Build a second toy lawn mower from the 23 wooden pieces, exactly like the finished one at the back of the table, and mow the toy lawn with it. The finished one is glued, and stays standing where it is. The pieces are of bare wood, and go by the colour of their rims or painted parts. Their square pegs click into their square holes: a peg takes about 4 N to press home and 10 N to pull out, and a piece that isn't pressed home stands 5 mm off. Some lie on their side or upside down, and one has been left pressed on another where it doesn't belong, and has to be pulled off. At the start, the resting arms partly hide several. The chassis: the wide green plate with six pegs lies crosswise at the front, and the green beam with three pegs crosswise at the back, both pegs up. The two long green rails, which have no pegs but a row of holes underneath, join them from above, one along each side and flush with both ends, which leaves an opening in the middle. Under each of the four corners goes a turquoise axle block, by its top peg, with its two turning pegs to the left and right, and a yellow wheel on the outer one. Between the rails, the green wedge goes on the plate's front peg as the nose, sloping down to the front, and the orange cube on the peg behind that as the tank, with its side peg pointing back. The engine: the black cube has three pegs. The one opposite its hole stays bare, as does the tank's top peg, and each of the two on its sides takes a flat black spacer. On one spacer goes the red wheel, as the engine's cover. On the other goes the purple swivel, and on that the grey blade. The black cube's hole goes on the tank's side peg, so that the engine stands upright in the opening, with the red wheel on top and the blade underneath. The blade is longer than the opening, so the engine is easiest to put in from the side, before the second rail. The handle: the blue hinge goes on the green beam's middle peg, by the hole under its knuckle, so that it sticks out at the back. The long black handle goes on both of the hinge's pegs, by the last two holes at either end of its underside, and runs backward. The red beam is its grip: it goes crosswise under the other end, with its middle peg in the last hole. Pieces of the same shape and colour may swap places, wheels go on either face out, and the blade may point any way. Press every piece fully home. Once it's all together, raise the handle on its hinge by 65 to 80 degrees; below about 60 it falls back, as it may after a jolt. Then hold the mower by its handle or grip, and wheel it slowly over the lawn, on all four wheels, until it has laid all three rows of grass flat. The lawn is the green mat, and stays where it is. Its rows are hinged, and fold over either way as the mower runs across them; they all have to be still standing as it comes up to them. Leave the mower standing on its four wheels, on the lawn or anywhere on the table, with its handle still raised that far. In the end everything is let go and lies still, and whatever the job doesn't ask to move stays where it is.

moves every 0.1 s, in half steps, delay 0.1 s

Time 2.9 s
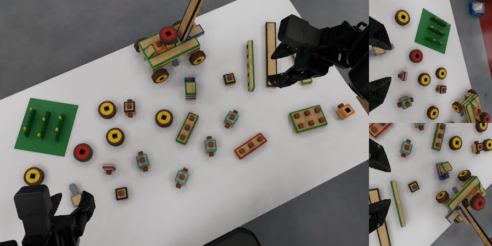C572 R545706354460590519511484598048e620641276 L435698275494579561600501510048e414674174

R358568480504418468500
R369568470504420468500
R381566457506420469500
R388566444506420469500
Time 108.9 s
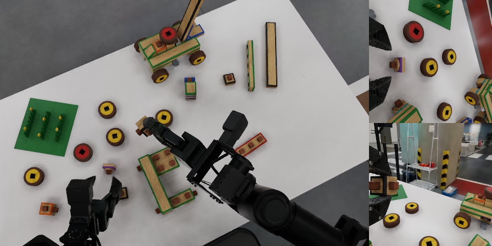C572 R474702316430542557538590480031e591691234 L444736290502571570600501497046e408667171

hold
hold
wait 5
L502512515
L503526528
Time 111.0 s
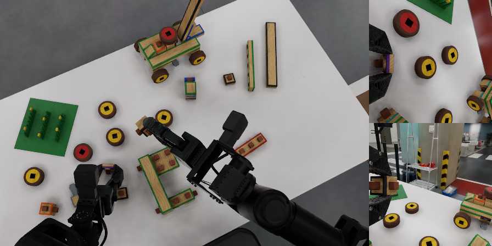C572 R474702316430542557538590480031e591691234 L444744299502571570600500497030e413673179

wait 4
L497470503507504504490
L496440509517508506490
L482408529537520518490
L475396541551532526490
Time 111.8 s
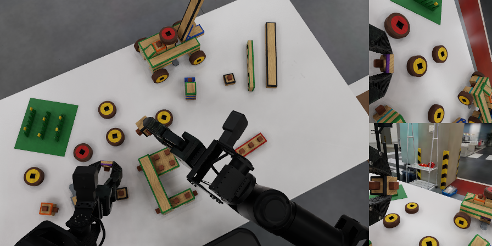C572 R474702316430542557538590480031e591691234 L443733303503560580599508490030e410670176

L489386536554542530490
L501382529551548536490
L522384518547552541490
L535390509544552544490
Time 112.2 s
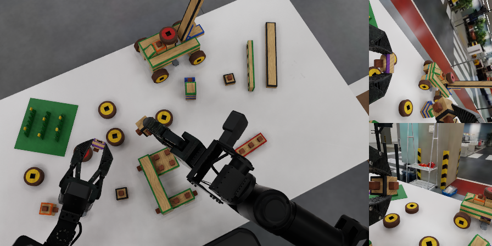C572 R474702316430542557538590480031e591691234 L445708310523529593585540466030e405663171

L554414491538552547490
L561428481535552550490e489480503
L566456469529550555490
L563474463526548558490
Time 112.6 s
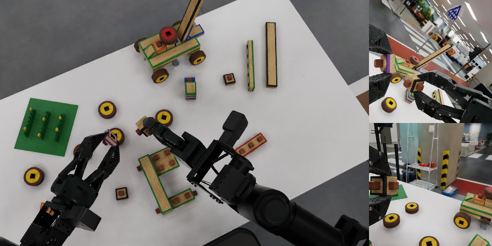C572 R474702316430542557538590480031e591691234 L458694306549520585547576455030e402658172

L557502457521546563490
L553518456518544567490
L536538458515540570490
L524548463515538570490
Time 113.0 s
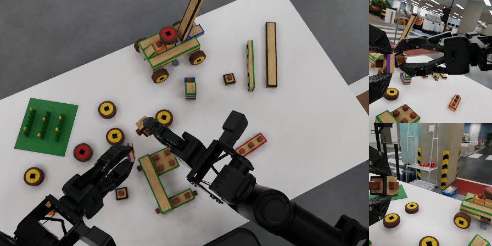C572 R474702316430542557538590480031e591691234 L469699296561537570491591459030e400654174

L501560471512532573490
L489564479512528575490
L473558491511522577490
L465554499509518577490
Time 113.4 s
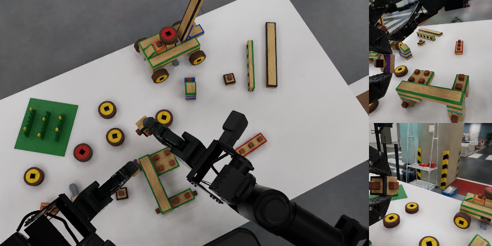C572 R474702316430542557538590480031e591691234 L465713292546563563436572473030e399652177

L456542509511514577490
L451534512511510577490
L455522513512506575490e515526529
L460514510513502571490e521534530
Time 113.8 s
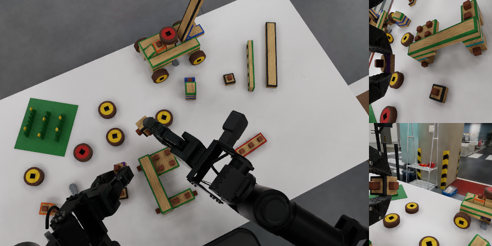C572 R474702316430542557538590480031e591691234 L454720294508575566405526482030e401655183

L482520497510500550490
L499534481506500534490
L503526482502500517490
L507512489
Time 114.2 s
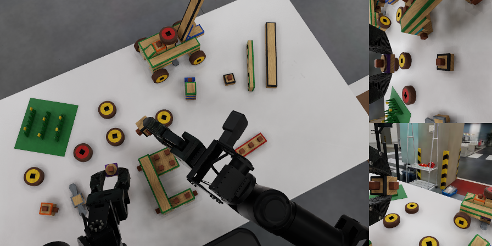C572 R474702316430542557538590480031e591691234 L451725292488570570402500483030e404659185

hold
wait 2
L502508486
L506516470
L509526457
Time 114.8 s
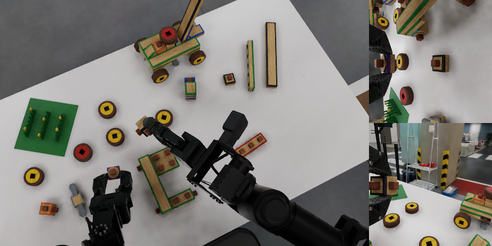C572 R474702316430542557538590480031e591691234 L452726290488570571402500482030e404660184

L510528455
L507532465
L505538474
L503540480
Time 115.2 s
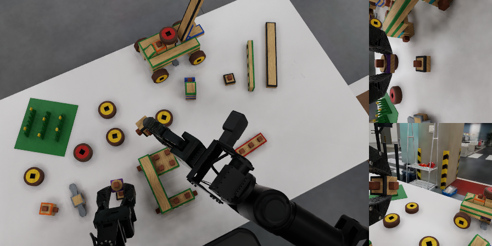C572 R474702316430542557538590480031e591691234 L453731284488570571402500483030e404662179

L501542480
L502536486
L502530492
L502516499
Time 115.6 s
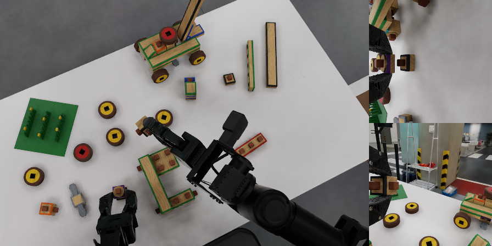C572 R474702316430542557538590480031e591691234 L453738282487570570402500482030e405663178

L502508499
hold
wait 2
L500500500499500498490
L500502500
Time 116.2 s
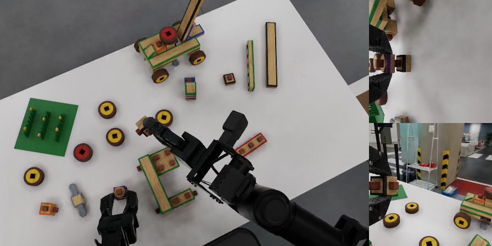C572 R474702316430542557538590480031e591691234 L454739281488571570402501483030e406664178

L498504501
L498506501
L502508500
L505510497
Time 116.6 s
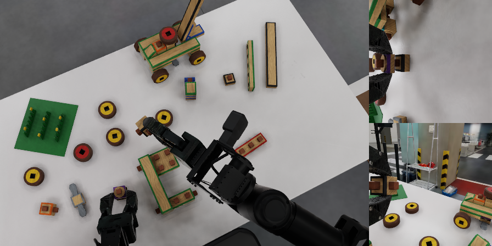C572 R474702316430542557538590480031e591691234 L453739282488570570402501482030e406664178

L504512493
L503514488
L501514488
L499514489
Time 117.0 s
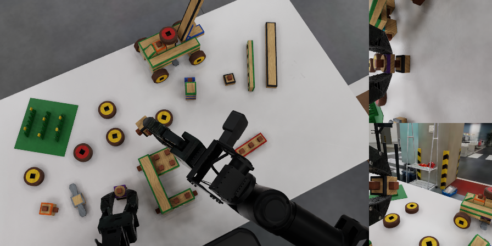C572 R474702316430542557538590480031e591691234 L454739282488569571402501482030e406664178

L498514491
L498514493
L500512492
L501510490
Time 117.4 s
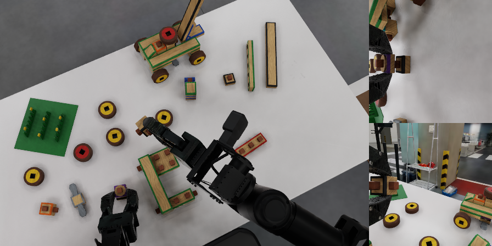C572 R474702316430542557538590480031e591691234 L454739283488569571402501482030e406664178

L501510488
L499510487
L501510488
L501512490
L501512490
L501512490
L501512490
L501512490
L500500500500500500490
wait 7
L500502492
L500500485
L500500485
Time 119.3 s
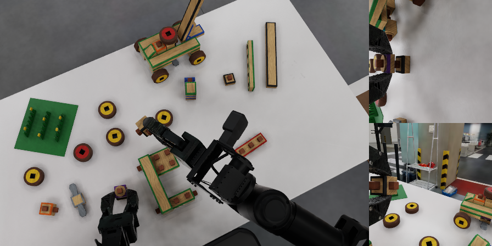C572 R474702316430542557538590480031e591691234 L454740281488569571402501482030e406664177

L500500494
L498496501
L496500507
L495502511
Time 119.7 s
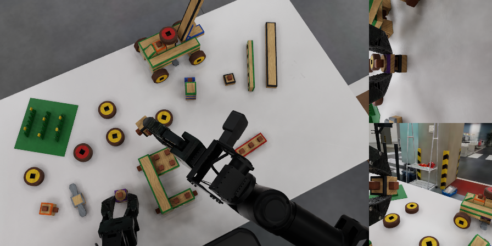C572 R474702316430542557538590480031e591691234 L454741280488570570402501483030e406664177

L499502510
L502500509
L503498503
L503498497
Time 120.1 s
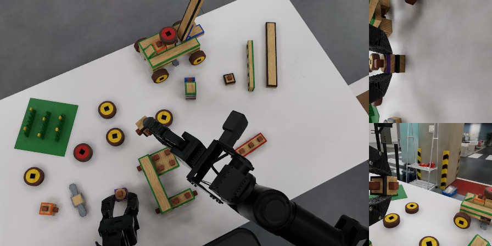C572 R474702316430542557538590480031e591691234 L454741281488570571402501482030e406665177

L500498498
L500498502
hold
hold
hold
hold
L500500500
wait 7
L500500500498500500490
L500500500498502501490
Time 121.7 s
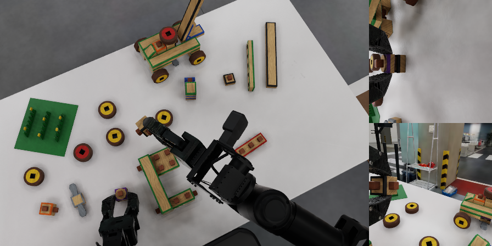C572 R474702316430542557538590480031e591691234 L454741281488570571402501482030e406665177

L500502498
L501506496
L501508496
L501512496
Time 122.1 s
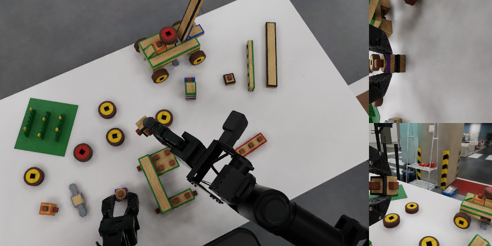C572 R474702316430542557538590480031e591691234 L454741281488570571401501483030e406665177

L501512494
L501512494
L502514492
L502516490
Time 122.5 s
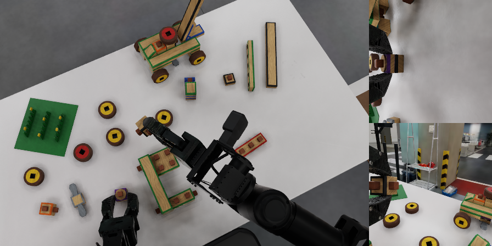C572 R474702316430542557538590480031e591691234 L454742280488569571401500483030e407665177

L500500500500500500490
hold
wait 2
R507498520514506508490 L502470500502498492490
R515496539530510518490 L501438502504496485490
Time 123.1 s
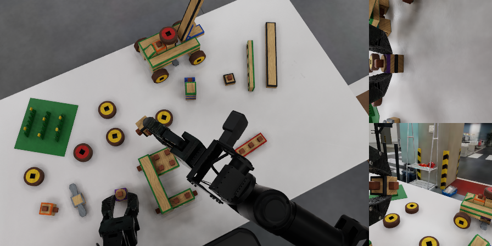C572 R474700318429537560535592484031e591691233 L454741279489570571402502482030e406664175

R515512522518506511490 L499420520512490462490
R509520504 L501418535519484441490
R504504501 L490432539521478433490
R502504500 L491442541520478429490
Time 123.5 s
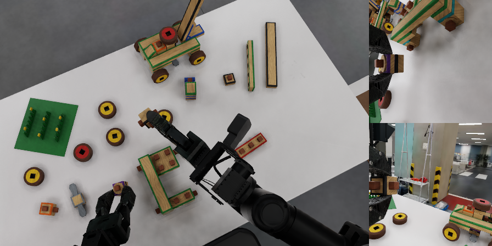C572 R475701321429528565530595491031e593691231 L455727285507562578412541476030e403659169

L487452542518478428490
Re508496510 L485456544518478428490
Re509496513 L486460546520478429490
L488460546520478429490
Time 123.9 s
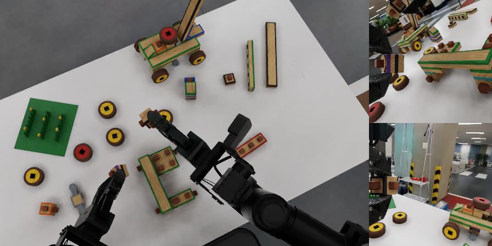C572 R476702321429529565530595490031e593690231 L453718293523542588451583474030e403659165

L498460549518478428490
L499458551519478426490e536552505
L511458552520480429490e545562510
L518462552519480433490
